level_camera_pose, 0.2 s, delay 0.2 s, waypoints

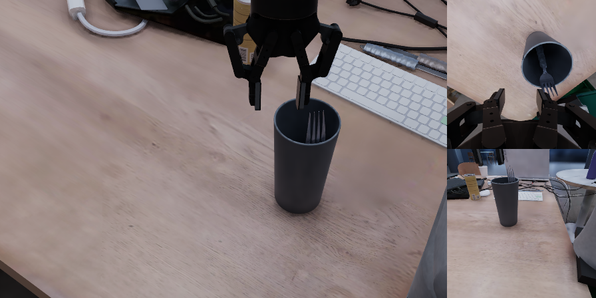R 67 580 610, -1 96 -29, 100 2 3, 44. Camera 802, 0 74 67, 100 0 0
R517645403499596471600502503044

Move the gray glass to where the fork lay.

R517654405506596474599496511044
